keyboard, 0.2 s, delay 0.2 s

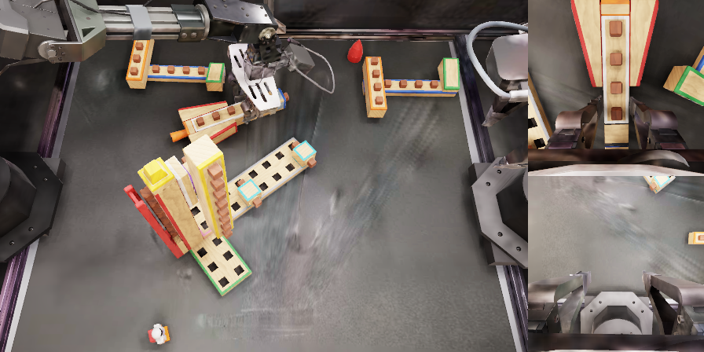R 282 441 245, -31 95 0, 0 0 100, 54. L -40 702 464, -20 98 -5, -38 -3 92, 34. Camera 729, 0 91 41, 100 0 0

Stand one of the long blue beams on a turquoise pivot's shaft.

L> z20
